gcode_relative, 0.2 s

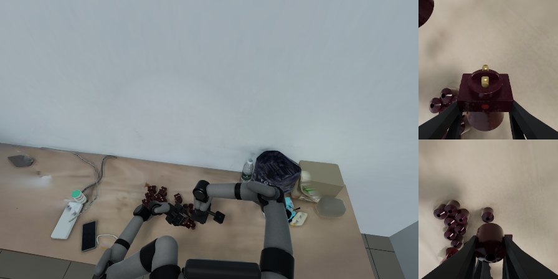R 315 75 176, 1 -1 -100, -95 32 -1, 28. L 331 158 100, -14 -68 -72, -77 53 -34, 47. Camera -123 33 1240, 67 2 -74, 4 -100 1

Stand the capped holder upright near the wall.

T1 G91 G1 X0.0 Y0.0 Z0.0 A0.0 B0.0 C0.0 S0.0
T2 G91 G1 X-2.0 Y-1.8 Z0.9 A-4.5 B4.6 C3.9 S2.3
